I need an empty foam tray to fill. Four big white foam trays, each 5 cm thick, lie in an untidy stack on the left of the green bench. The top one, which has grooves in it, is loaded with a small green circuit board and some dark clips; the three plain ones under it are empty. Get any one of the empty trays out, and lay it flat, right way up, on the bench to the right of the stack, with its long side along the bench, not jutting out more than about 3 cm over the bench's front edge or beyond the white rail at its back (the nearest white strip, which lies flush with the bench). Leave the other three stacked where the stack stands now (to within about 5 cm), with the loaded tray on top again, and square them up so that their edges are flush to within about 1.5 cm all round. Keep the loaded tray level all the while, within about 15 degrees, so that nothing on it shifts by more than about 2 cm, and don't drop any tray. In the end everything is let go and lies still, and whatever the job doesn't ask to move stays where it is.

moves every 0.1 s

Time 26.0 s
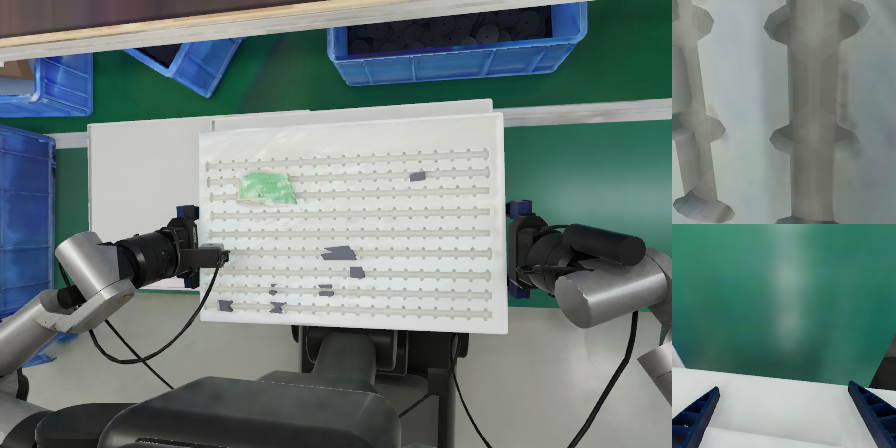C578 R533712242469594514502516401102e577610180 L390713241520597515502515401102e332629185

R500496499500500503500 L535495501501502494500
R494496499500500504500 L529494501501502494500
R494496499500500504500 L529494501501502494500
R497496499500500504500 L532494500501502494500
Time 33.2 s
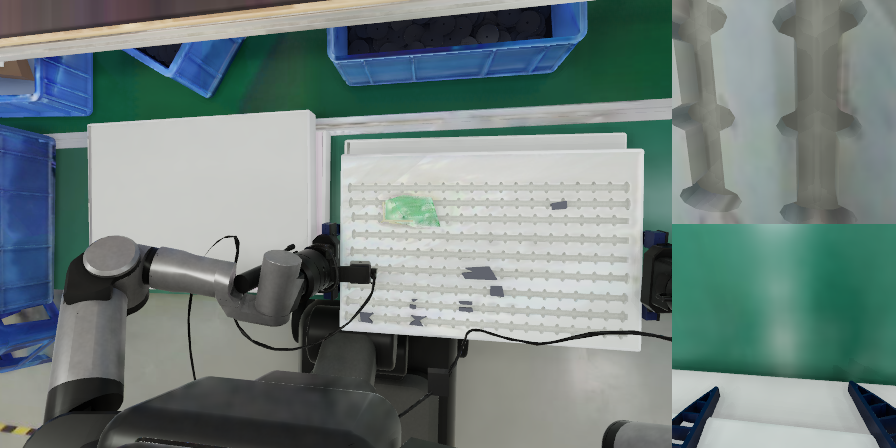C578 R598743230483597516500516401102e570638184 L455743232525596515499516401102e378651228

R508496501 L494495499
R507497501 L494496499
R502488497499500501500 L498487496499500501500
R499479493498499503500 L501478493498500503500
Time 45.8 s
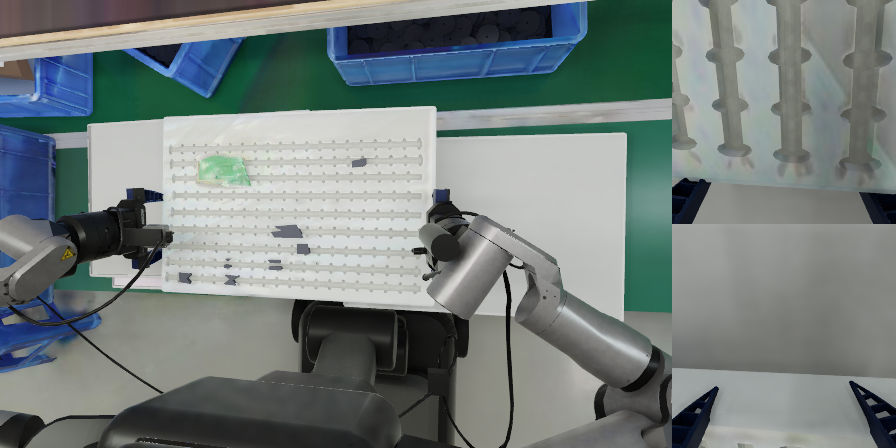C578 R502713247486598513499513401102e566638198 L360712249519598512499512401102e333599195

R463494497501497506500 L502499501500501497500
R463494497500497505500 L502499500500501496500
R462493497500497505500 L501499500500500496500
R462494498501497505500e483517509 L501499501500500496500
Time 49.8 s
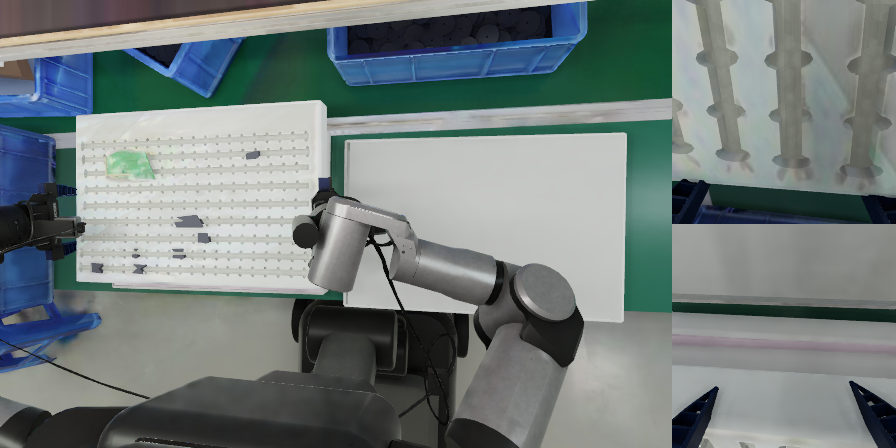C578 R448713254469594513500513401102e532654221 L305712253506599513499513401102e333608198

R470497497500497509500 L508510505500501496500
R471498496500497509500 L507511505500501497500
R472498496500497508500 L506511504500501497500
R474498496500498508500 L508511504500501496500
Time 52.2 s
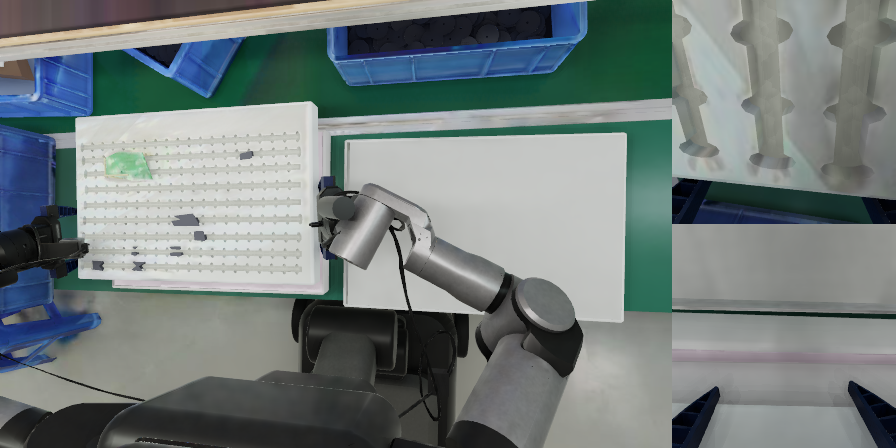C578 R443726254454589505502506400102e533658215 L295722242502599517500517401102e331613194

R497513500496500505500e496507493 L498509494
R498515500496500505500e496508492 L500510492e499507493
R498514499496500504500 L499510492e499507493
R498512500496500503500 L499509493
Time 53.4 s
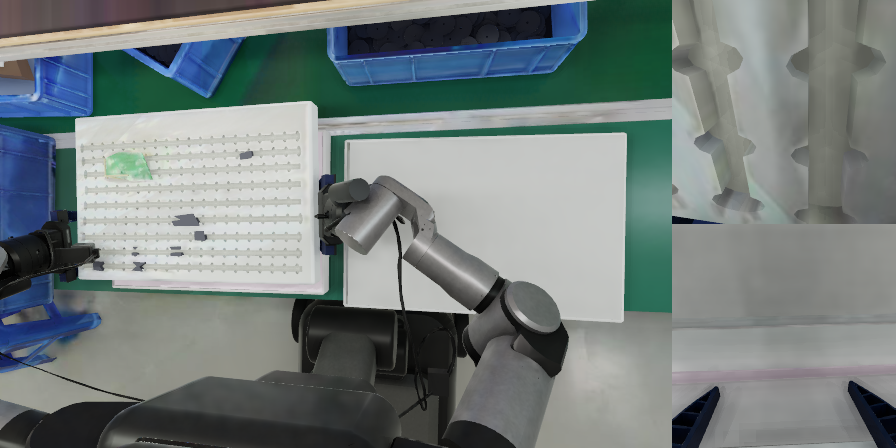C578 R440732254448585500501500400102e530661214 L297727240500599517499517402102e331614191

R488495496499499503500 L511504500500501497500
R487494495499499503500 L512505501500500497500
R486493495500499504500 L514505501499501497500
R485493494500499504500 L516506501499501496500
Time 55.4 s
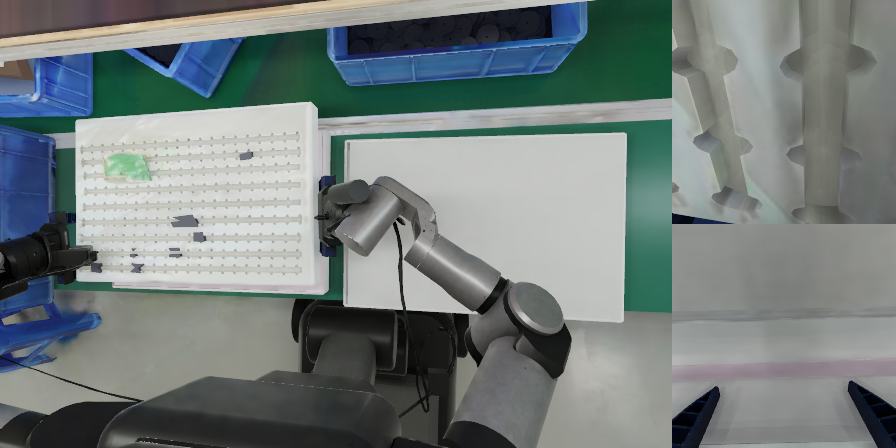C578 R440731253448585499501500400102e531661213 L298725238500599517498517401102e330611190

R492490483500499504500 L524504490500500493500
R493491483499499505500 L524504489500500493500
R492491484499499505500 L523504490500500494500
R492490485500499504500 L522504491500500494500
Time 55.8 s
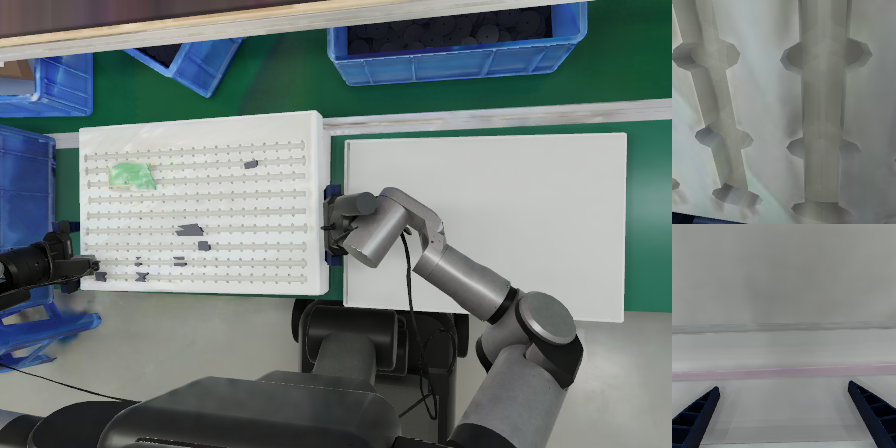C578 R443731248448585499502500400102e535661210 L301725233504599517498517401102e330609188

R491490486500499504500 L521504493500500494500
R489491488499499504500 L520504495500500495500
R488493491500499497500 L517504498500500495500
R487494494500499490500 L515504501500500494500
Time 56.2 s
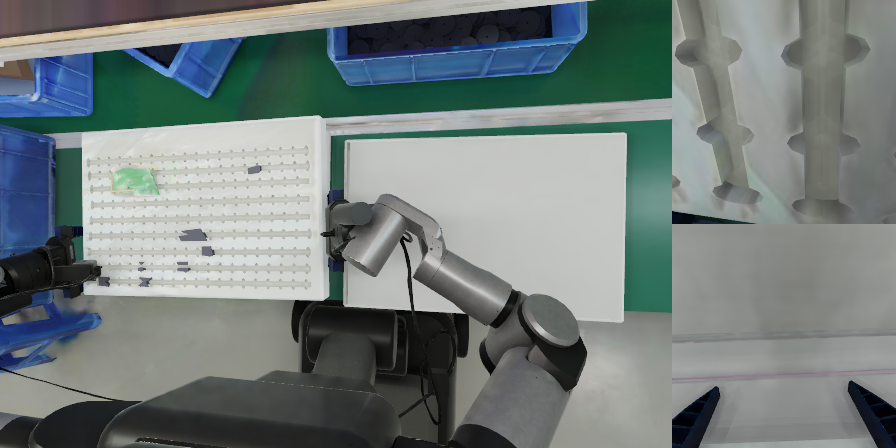C578 R445731246454589499501500400102e534661211 L302725231506598517498517401102e330608187

R484494495501498488500 L512505502500500494500
R484495495501498487500 L512505502500499494500
R485496495501498487500 L512505501500499494500
R486497496501498486500 L512505501500500494500
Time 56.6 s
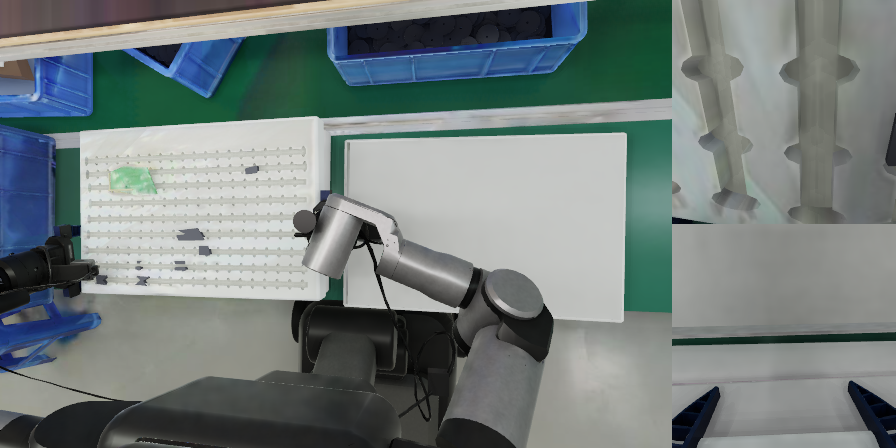C578 R445731246476597500501500400102e524660218 L302726231509598517500517402102e330610187

R489497496500498493500 L509504500500500496500
R491497497500498499500 L506502500
R493498498 L505501501500500499500
R495498498500499501500 L503501501
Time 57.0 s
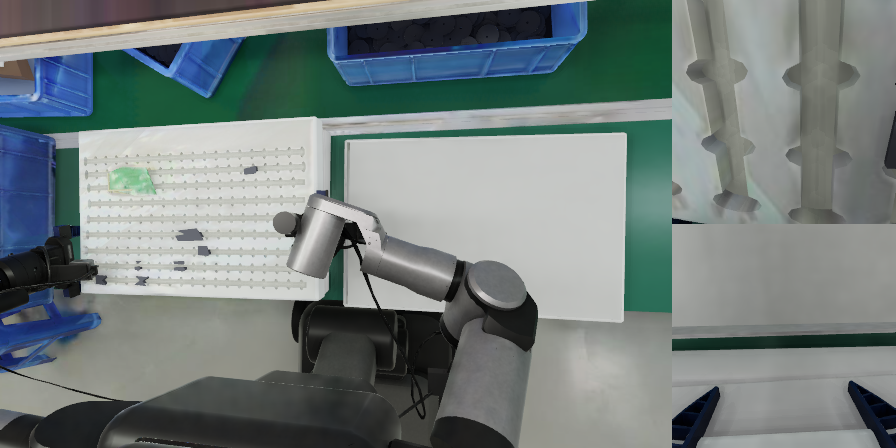C578 R444732246481598500501500400102e520659221 L302726231510598517500517402102e330611187

R496499498 L502500500
R497499498 L501500501
R502493499 L496494501
R507487499 L490488500
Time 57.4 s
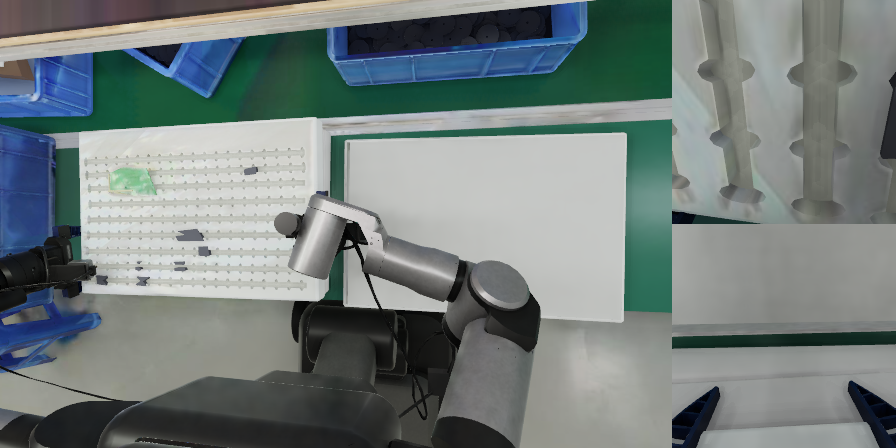C578 R445730245480598499502499400102e521658221 L302725231512598517500517401102e330611187

R506490501 L491490501
R503497501 L493495500
L498499500
L498499500
L497499499
L497499499
L498499499
L498500499
L498500499
L497499499
L497499499
L498500499
L498500499
L498500499
L498500499
L498500499
L498500499
L498500499
hold
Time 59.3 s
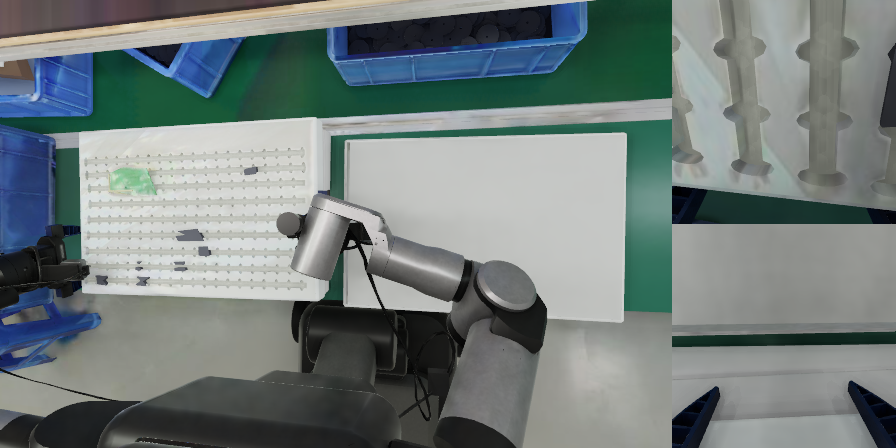C578 R446728246480598499502500400102e523658221 L300723231511598517501517402102e330610187

hold
R502484500 L498487500
R503469500500500502500 L497474500
R501460503501500504500 L496466500500500499500
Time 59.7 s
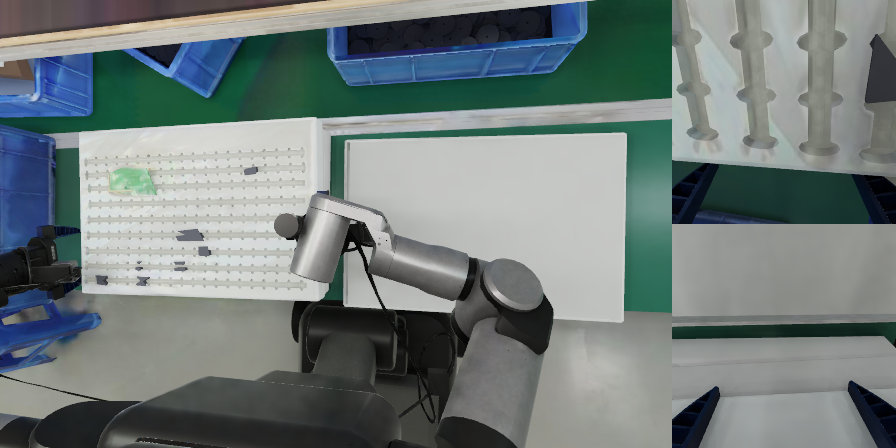C578 R447721245479598499502499400102e524656222 L299717231511598517500517401102e330606186

R503460503501500504500 L498467501500500497500
R503460503501500503500 L497467501
R503460503501500503500 L495467502501500499500
R502459503501500504500 L496467502501501498500
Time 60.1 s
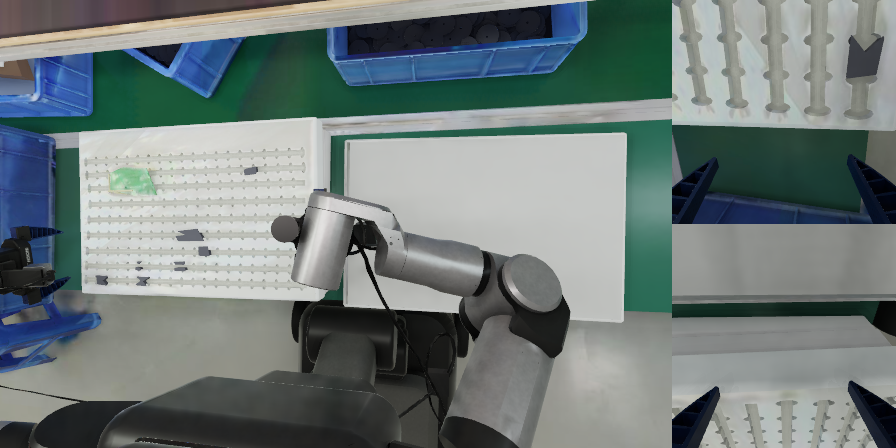C578 R449705245475597499502499400102e528652225 L298704231514598517500517401102e331599185

R502460504501500504500e511478515 L498467502
R501475504e508482512 L497479502
R501491505 L499492502
L502500501
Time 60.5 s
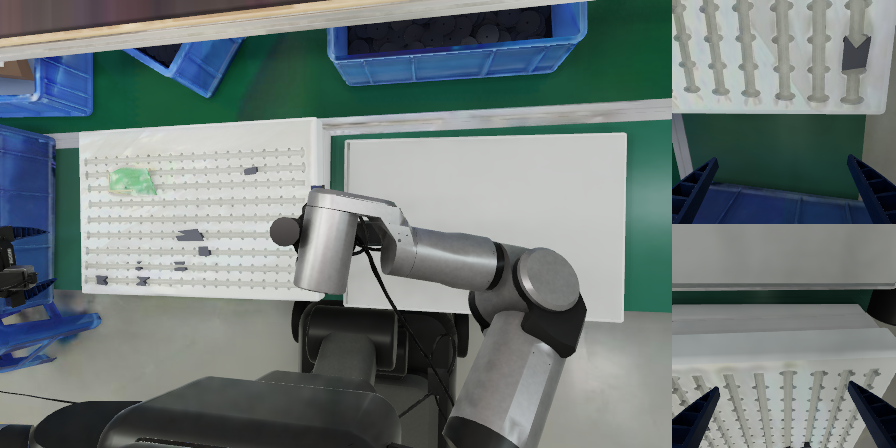C578 R449697245472596500502500400102e531647228 L296697231515597517500517402102e331595185

L502500501
L502499501
hold
hold
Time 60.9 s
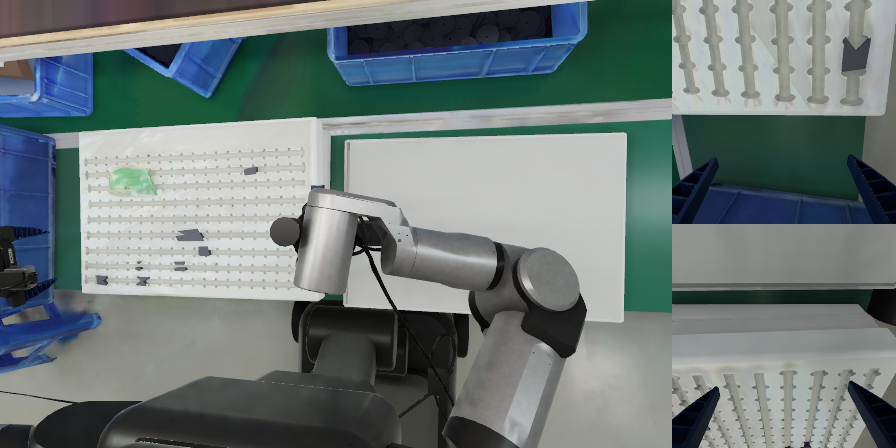C578 R449697246472596500502500400102e531647228 L297697231515597517500517402102e331595185

hold
hold
hold
hold
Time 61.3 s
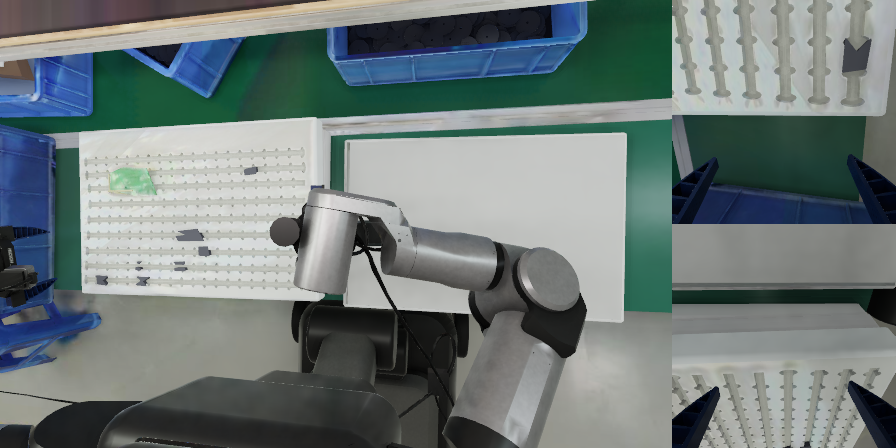C578 R449697246472596500502500400102e531647228 L297697231515597517500517402102e331595185

hold
hold
hold
hold
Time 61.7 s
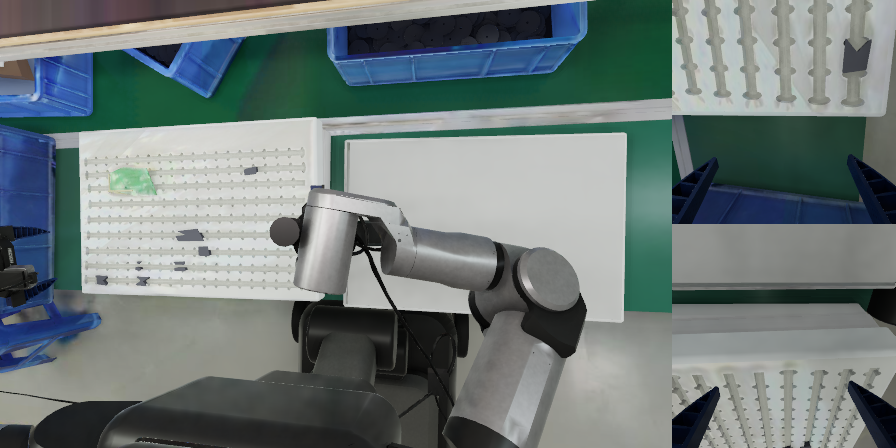C578 R449697246472596500502500400102e531647228 L297697231515597517500517402102e331595185

done
